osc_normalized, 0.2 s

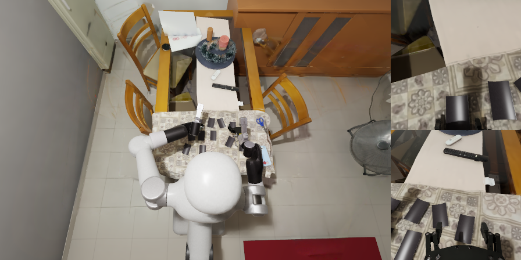R 462 -216 138, 79 15 -59, 18 -98 0, 69. L 497 45 37, 46 -7 -89, -15 -99 0, 63. Camera 40 51 1278, 31 1 -95, 5 -100 1

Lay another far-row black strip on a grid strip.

[0.000, 0.000, 0.000, 0.000, 0.000, 0.000, -1.00, 0.002, 0.000, 0.001, 0.000, 0.000, 0.000, -0.84]
